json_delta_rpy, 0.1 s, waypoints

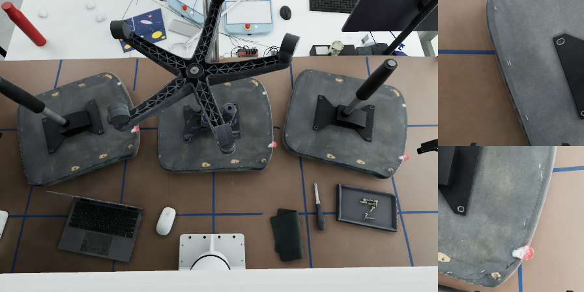R 396 -817 208, 3 11 -99, -5 -99 -11, 88. L 498 853 205, -5 -3 -100, -1 -100 3, 88. Camera 124 -29 1131, 32 0 -95, -2 -100 0

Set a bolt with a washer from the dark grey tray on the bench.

{"right": {"position": {"x": 0.6, "y": 30.0, "z": -20.0}, "rotation": {"roll": -5.7, "pitch": 1.5, "yaw": -2.1}}}
